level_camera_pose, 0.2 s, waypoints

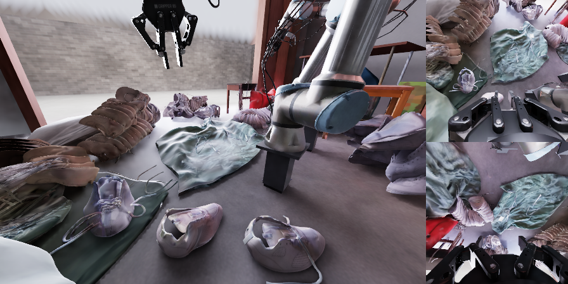R 408 -166 1257, -37 88 29, -67 -3 -74, 87. L -99 -44 420, -1 93 37, 89 -16 42, 29. Camera 449, 0 38 93, 100 1 0
R602459564463588529433497426087 L475489355499593537589484542029

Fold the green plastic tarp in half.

L476488355499593538589484542030
